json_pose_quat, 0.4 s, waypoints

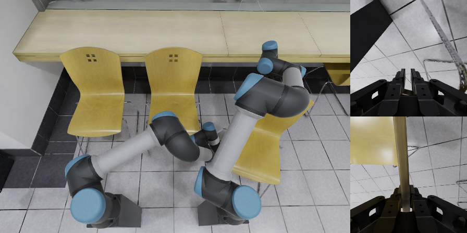R 670 -662 80, -29 -39 -88, 93 -31 -17, 10. L 336 -363 -297, -50 -37 -78, 81 -51 -28, 11. Camera -81 -11 988, 51 -3 -86, -2 -100 2
{"right": {"position": [0.670, -0.662, 0.080], "rotation": [0.069, 0.774, 0.582, -0.240], "gripper": 0.010}, "left": {"position": [0.336, -0.363, -0.297], "rotation": [0.028, 0.804, 0.495, -0.328], "gripper": 0.011}}

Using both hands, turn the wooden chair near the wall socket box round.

{"right": {"position": [0.681, -0.666, 0.080], "rotation": [0.071, 0.773, 0.582, -0.243], "gripper": 0.050}, "left": {"position": [0.345, -0.366, -0.295], "rotation": [0.033, 0.804, 0.495, -0.328]}}
